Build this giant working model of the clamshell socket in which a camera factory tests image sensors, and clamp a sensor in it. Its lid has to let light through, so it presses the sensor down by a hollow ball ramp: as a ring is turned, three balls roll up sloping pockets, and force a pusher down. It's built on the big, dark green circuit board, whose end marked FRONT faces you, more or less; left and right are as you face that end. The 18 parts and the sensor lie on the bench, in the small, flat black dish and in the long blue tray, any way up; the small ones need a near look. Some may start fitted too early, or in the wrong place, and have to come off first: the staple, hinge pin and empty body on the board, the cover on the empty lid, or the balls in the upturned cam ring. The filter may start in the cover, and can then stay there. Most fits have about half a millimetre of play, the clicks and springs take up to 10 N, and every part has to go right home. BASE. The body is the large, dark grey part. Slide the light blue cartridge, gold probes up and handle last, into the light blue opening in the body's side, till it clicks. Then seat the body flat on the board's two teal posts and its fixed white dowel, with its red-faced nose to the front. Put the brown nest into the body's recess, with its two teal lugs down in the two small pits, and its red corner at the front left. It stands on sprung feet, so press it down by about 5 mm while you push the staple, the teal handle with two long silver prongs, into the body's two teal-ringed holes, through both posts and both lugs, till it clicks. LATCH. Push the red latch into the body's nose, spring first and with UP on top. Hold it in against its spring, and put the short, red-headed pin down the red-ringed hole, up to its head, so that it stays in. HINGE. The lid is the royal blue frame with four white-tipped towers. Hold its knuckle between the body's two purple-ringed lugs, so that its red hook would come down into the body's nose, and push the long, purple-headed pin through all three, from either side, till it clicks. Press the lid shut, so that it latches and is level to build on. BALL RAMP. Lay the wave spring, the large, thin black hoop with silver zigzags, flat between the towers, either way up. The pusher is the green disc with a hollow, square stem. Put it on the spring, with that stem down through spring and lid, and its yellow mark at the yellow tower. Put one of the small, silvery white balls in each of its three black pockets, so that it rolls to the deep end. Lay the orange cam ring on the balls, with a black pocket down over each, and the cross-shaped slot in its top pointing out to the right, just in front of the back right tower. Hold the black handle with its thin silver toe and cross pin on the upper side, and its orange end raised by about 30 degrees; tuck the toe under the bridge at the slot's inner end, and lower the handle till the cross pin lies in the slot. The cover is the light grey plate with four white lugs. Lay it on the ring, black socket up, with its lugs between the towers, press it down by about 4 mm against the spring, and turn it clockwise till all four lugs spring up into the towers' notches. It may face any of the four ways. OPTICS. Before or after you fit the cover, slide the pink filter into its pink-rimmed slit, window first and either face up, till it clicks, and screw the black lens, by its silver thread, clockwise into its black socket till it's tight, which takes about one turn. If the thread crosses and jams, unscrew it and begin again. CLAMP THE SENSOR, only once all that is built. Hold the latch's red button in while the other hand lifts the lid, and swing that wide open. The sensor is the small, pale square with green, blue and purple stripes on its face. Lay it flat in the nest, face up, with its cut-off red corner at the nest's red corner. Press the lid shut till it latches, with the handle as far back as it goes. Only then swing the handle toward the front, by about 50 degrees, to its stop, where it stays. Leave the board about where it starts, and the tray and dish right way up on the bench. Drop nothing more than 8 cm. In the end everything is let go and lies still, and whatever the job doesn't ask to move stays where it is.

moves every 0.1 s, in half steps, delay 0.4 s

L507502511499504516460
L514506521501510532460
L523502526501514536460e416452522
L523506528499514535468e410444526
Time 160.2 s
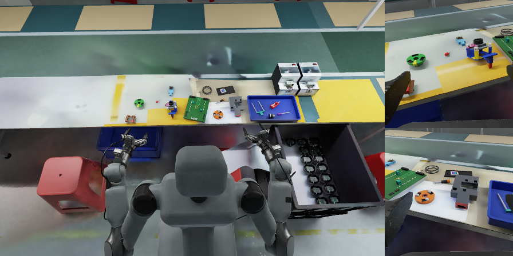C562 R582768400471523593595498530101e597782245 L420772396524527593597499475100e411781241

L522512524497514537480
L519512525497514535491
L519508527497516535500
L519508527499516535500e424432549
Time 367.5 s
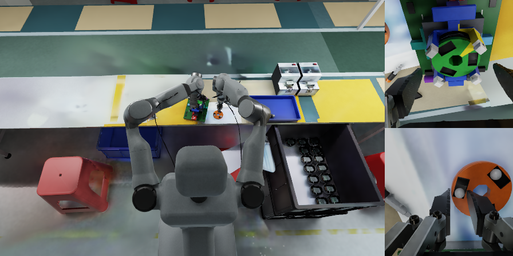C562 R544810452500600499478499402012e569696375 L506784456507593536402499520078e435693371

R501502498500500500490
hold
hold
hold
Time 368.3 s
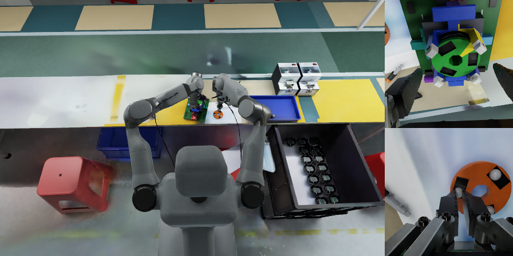C562 R544810452500600499479499402011e569696375 L506784456507593536402499520078e435693371

R503484505
R504496501
R503494503
R503494505
R503494505
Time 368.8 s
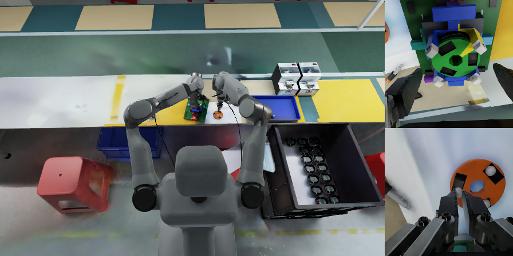C562 R543807451500600498479498402011e569694374 L506784456507593536402499520078e435693371

R503494505
R501496503
hold
hold
hold
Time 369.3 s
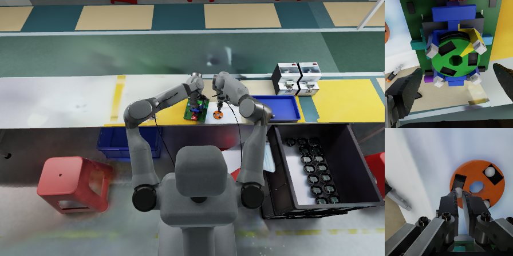C562 R544807452500600498479498402011e569694374 L506784456507593536402499520078e435693371

R491472501 L481490481504500499500
R482442503501500503490 L461480465509500497500
R476426509503498505490 L453472456513502498500
R462438509502498507490 L457474451511502497500
R446450510502500507490 L459476449511502497500
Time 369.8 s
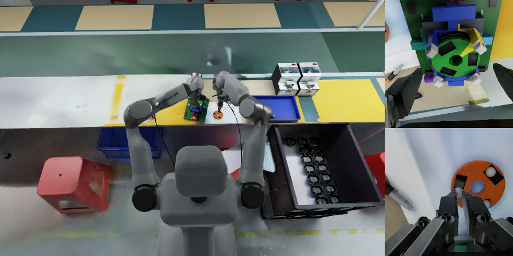C562 R543805451500600498478498402011e569692373 L505784455507592537402500519078e431692370

R436452509502500507490 L454476452511502497500
R462470509 L475486467506502500500e465476470
R459480510503498505490 L476486469506502500500e468476469
R443482509502498507490 L463478463511502499500
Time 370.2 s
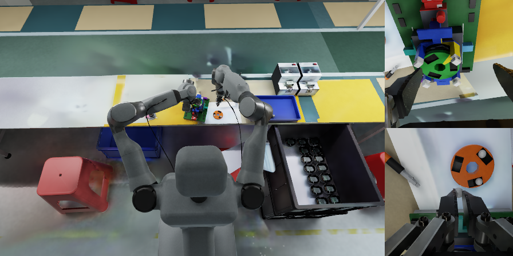C562 R538793453497600499479499402011e568688372 L496779447509589545402500519078e419688364

R424478510502498507490 L452476458511500497500
R452486506 L474486471507500498500
R453494508501500504490 L493496487
R440496511500500506490
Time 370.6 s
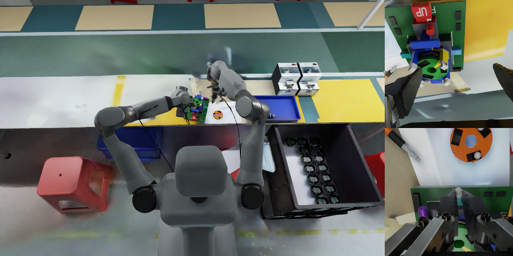C562 R529787455494600501480499402011e564687372 L489775440510586550402500520078e409684357

R422496509502498507490
R451498508
R460506508502500507490
R455512509501500509490
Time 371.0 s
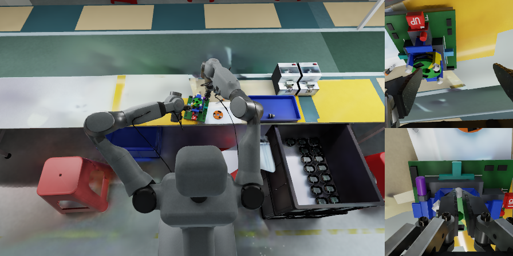C562 R516784457490599502480500402011e557688373 L484773436511584554402500520078e401683351

R451514503500500506490
R459512504500500506490
R463508503500500506490
R474506502
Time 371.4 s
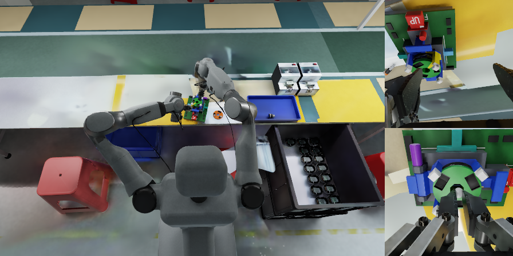C562 R507784458487599503481501402011e553691374 L484773436511583554402500520078e401683351

R480510498
R490514499
R498516499
R498514499
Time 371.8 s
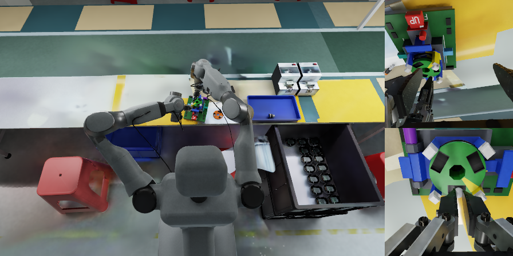C562 R500786460484599504481501402011e551696376 L484773436511583554402500520078e401683351

R499516497
R499516497
R497510497
R497504497
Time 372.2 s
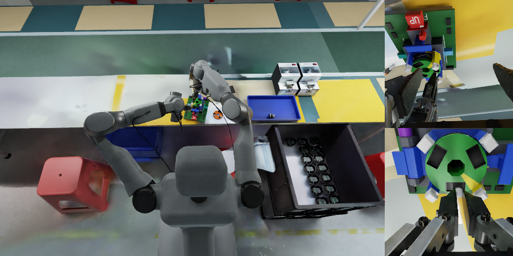C562 R499788460483599504481501402011e551699377 L484773436511583554402500520078e401683351

R496502499
R496502499
hold
R496502499
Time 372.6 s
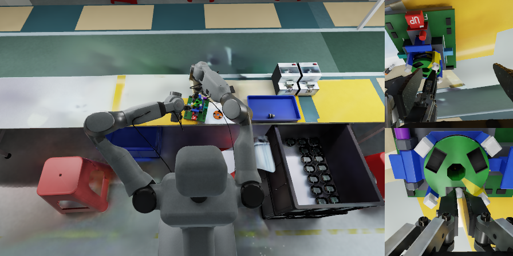C562 R499791460484599504481501402011e551700377 L484773436511583554402500520078e401683351

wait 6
R500500500499500502514 L500500500500500500460
R500500500499500502507 L500500500500500500460
L500500500500500500460
L500500500500500500472
L500500500500500500484
L500500500500500500493
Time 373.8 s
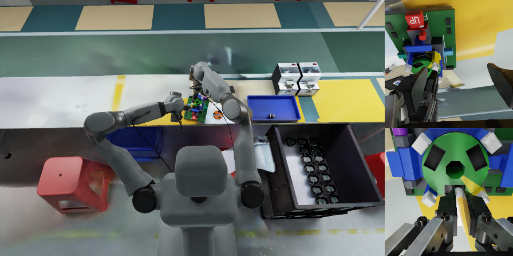C562 R499791459483598503481500402015e551700377 L484773436511583554402500520057e401683351

hold
hold
hold
hold
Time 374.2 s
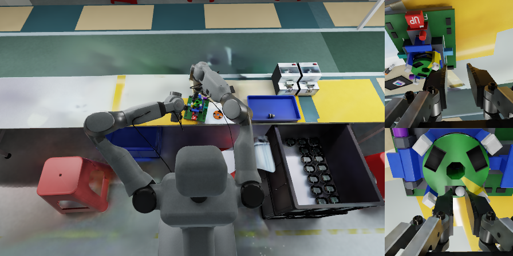C562 R499791459482598503481500402017e552700377 L484773436511583554402500520022e402683351

R511472497 L527494500500512500500
R523444495 L554486502500524500500
R525440501 L555484505501522498500
R542468499 L557494505501518498500
R561492492 L568504504499518497500
R574496492 L575508502499520497500e547488525
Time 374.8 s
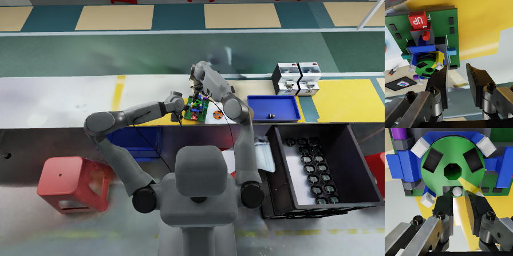C562 R500788459482598503481499402017e553698376 L487772436514583553403500526021e402683352

R570494491 L572514506501518498500e549488524
R568494490 L565520508502516501500
R570496491e539470483 L565524506501514498500
R570496491e538470480 L564536503501514498500
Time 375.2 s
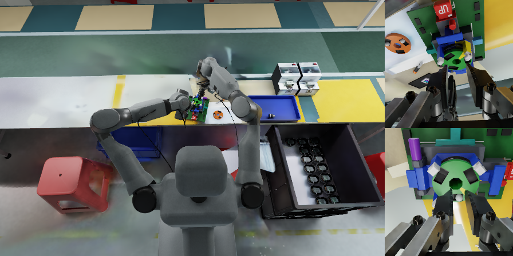C562 R510781458482598503480500402017e561692374 L500771436523583551408501540021e408683356

R576496492 L564542503501514498500e546514527
R573494494 L561546500501514498500e545514524
R570494491 L547552504502514501500
R568494490 L541560502501514498500
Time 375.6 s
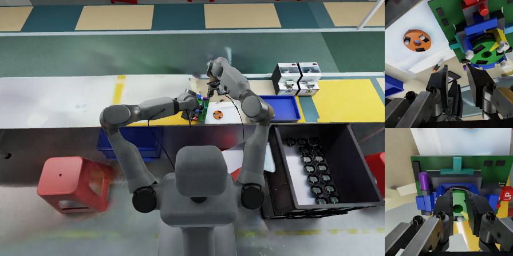C562 R523780456481598503481499402017e571688371 L514775437529582549414501550021e417683361

R564496491 L535560501501512498500
R542498494 L521540498498506499500
R533498494e507484490 L515534498498504499500
R533498494e505484489 L512534502500506500500
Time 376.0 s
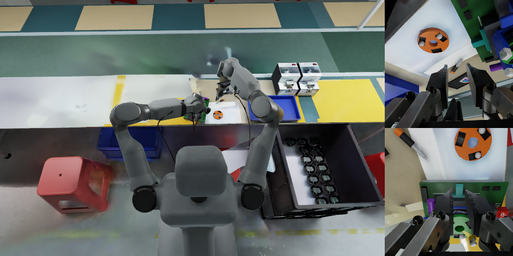C562 R538779455482598503481500402017e579685368 L525784438536581547420501560021e424687366

R539496497 L511538497
R530498497 L509530499500504500500
R524498497 L508524500e498528508
R520498498 L504522499501502498500e494528506
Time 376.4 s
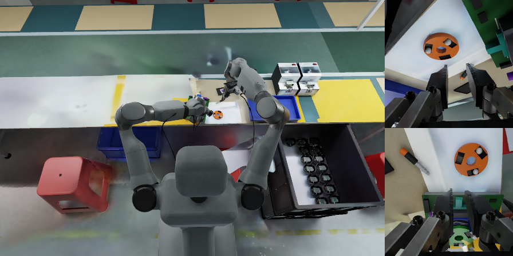C562 R546779454481598503481499402017e584683366 L530791438539580545423501564021e427692369

R517498499 L507518498
R517500499 L507516498498502499500
R518500497 L507516498
R518498497 L504516499500504500500
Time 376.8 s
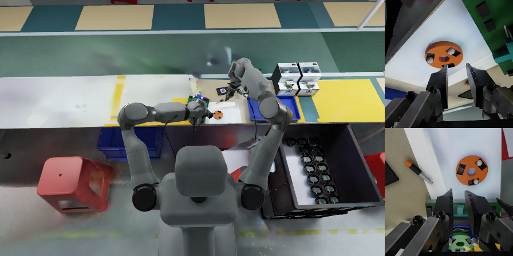C562 R552778453482598503481500402017e586682364 L531797438540580545425500566021e428696371

R511498499 L503512499e495518503
R504500499e492490498 L501508498e495514503
Re492490498
R504498501
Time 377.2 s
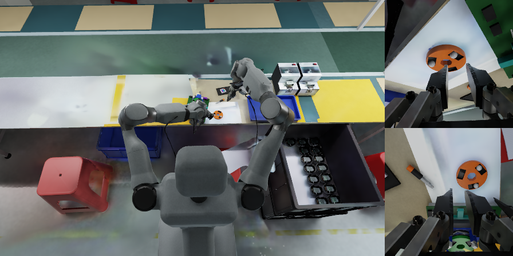C562 R555778453482598503481500402017e587682364 L532800438541580544426500568021e428698371

hold
hold
hold
hold
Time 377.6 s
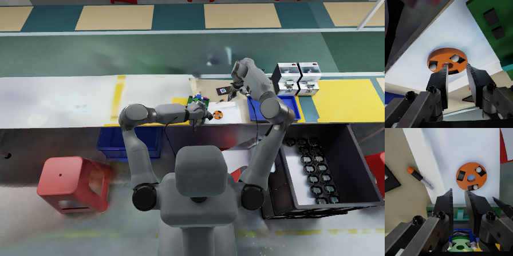C562 R555778453482598503481500402017e587681364 L532801438541580544427500568021e428700372

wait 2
L508514509498498499500
L514524515
L513522511
L512518510
L510518509e506528506
L510520507e504530508
L511516505
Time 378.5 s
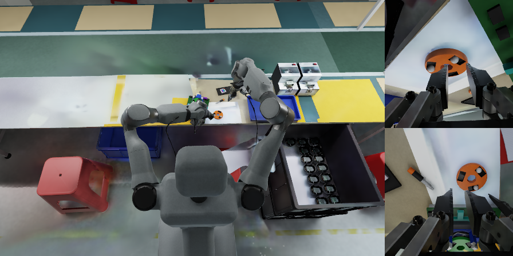C562 R556778453482598503481500402017e586681364 L534803440541580544426501567021e430702373

L508512507
L511510504
L509512505
L509512505e503522503
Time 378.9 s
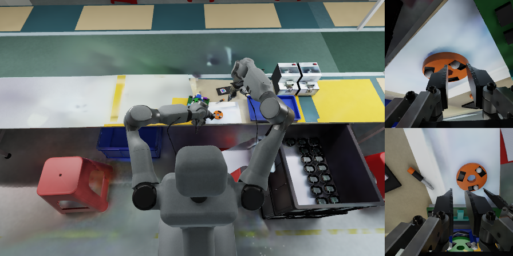C562 R555778453482598503481500402017e586681364 L535807442541580544426501567021e432707374

L505508504e499518502
L504502499
hold
hold
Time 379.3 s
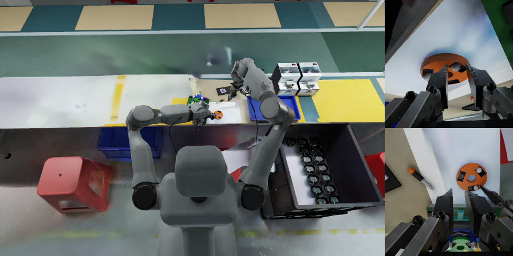C562 R555778453482598503481500402017e586681364 L537809443541580544426501567021e433709375

L501504498
L501508498
L500500500
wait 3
L500500500500500500479
L500500500500500500479
L500500500500500500489
L500500500500500500490
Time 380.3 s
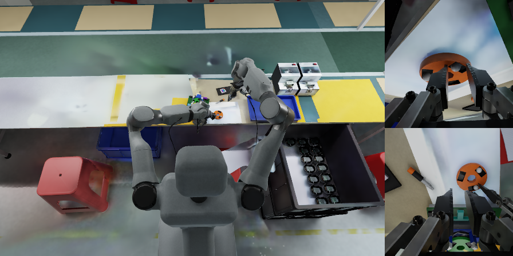C562 R555778453482598503481500402017e586681364 L537810444541580544426501567021e433711375

L500500500500500500490
L500500500500500500490
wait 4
L499458502
L497418503500498500490
L485392521504492499490
L475398528504488499490
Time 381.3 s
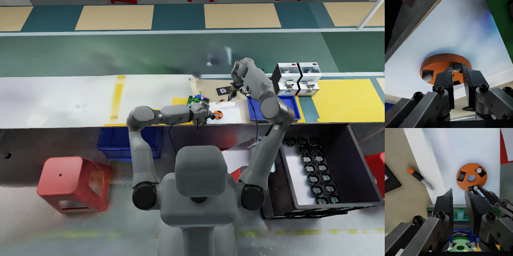C562 R555778453482598503481500402017e586681364 L537810444541580544426502567011e433710375

L455420538502486501490
L441434549502484501490e481452481
L435456555503484499490e484460484
L437474554504486499490
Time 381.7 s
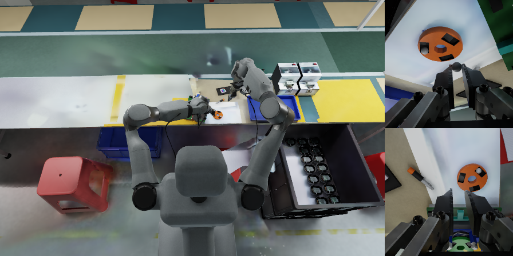C562 R555778453482598503481500402017e586681364 L534795446539580545423501564011e431703373

L443488543502488501490
L453498536500488500490
L460504534502486501490
L466510527502488501490e503494499
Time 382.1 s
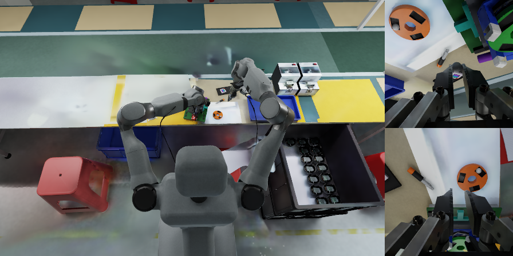C562 R555778453482598503481500402017e586681364 L523784454534580549417501556011e427695370

L473512519501490498490e504492499
L478506518502492501490
L486502512
L496506507
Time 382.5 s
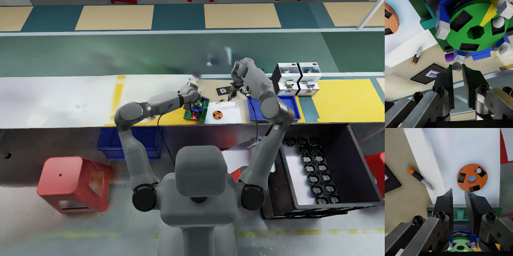C562 R555778453482598503481500402017e586681364 L514784461529580553412500548011e425695369

L501512503
L502516501
L503516499
L502514501
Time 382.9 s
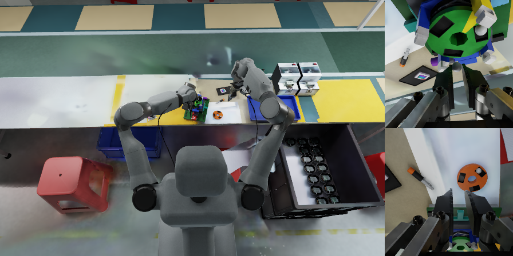C562 R555778453482598503481500402017e586681364 L510786464527579555410500544011e425694369

L503514499
L503510499
L503504499
L504502499
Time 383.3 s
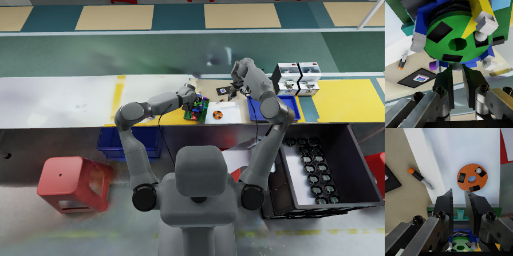C562 R555778453482598503481500402017e586681364 L510789464527579555410500544011e425696370

L504502499
hold
hold
hold
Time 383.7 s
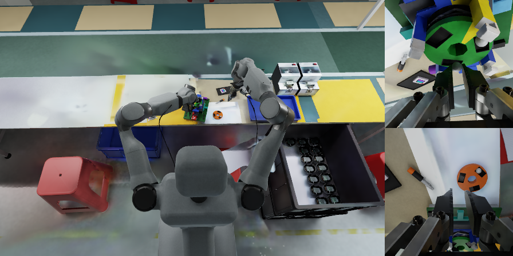C562 R555778453482598503481500402017e586681364 L510790464527579555410500544011e425696370

L500500500500500500514
L500500500500500500507
hold
hold
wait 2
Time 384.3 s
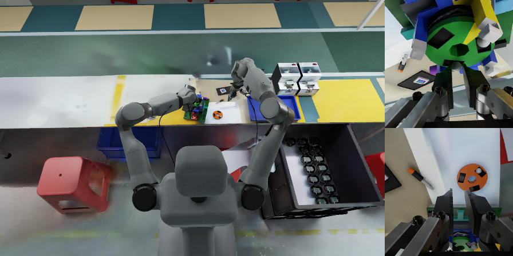C562 R555778453482598503481500402017e586681364 L510790464527579555410500544015e426696370

R492524485501508498500 L493476483
R484546472499518496500 L485452468
R482544465494512498500 L486450472
R480540469496512499500 L493474487
R483542474499516497500 L497494495
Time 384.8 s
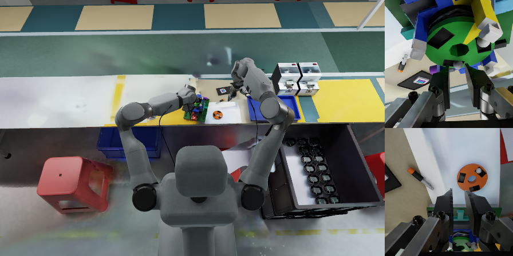C562 R555779453483598505477502403017e587681363 L510790463527580554410500544017e424695369

R481542467496512499500e485490500 Le505486497
R488524479498506499500e477484501 Le505486497
R500518485499506496500
R497520489499508497500
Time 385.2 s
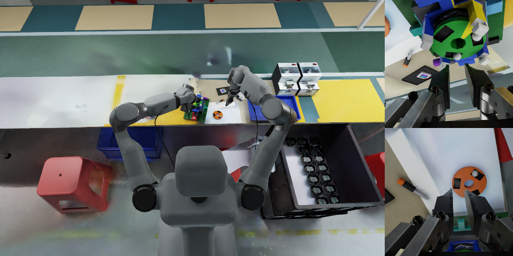C562 R553787448486599505467500406017e588680363 L508783460527579555410500544017e421692367

R492522485498508499500
R492518487498506499500e476488503
R493514489e468482501
R502512494499504496500
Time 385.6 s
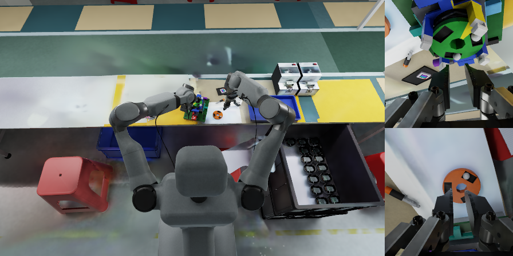C562 R550793444488599505460500408017e585678363 L508783460527579555410500544017e422690367

R502512492501506498500
R497514491500504500500
R495510490e477488501 Le507490498
R497504497e475488500 Le507490498
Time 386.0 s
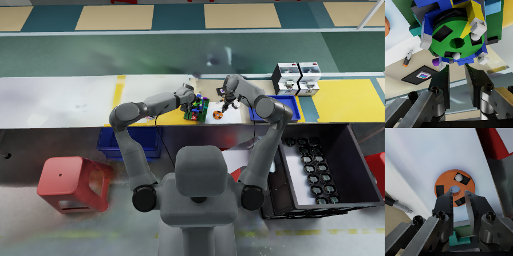C562 R548796442488599505457499410017e582677363 L508783460527579555410500544017e422690367

R506500500
R504500501
hold
hold
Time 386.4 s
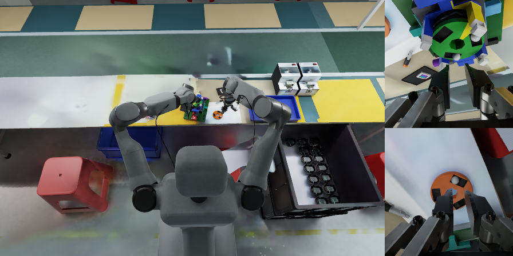C562 R547798440488599505455499411017e581676363 L507783460527579555410500544017e422689366

R499518504500502500500
R496534505
R494534500
R489526501e480508510
R491522503e478504510
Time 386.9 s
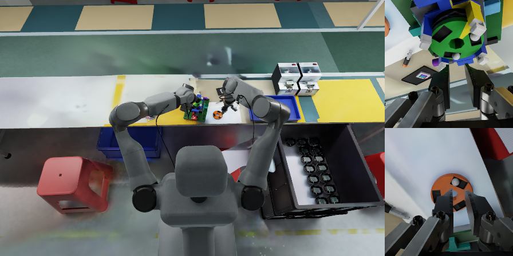C562 R548799440489599505455499411017e579676363 L507783460527579555410500544017e422689366

R500522500
R503520499
R497518501
R497518501
